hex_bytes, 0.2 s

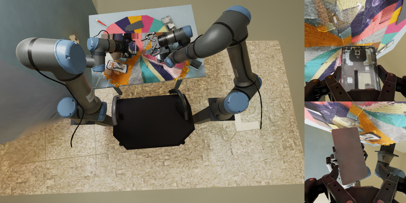R -72 973 578, -94 28 -19, 27 30 -91, 88. L -127 1019 603, 73 63 28, 4 -45 89, 80. Camera 1118, -1 98 22, 100 1 0

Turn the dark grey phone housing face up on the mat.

8137FD7AF80080080000087F82D80A8B794892233C
